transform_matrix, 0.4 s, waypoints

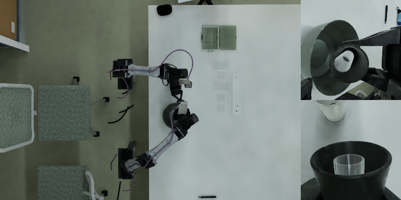R 351 89 174, -1 63 -78, 100 0 -1, 42. L 339 164 227, 34 -76 -56, 2 -59 81, 67. Camera 173 176 1987, -1 -2 -100, 100 0 -1
right matrix: 0.006 1.000 -0.007 0.351 0.777 0.000 0.630 0.089 0.630 -0.009 -0.777 0.174; gripper: 0.042
left matrix: 0.940 0.017 0.340 0.339 0.285 -0.586 -0.758 0.164 0.187 0.810 -0.556 0.227; gripper: 0.067

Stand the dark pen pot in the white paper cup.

right gripper: 0.037
left matrix: 0.941 0.017 0.339 0.344 0.283 -0.587 -0.758 0.148 0.186 0.809 -0.557 0.213
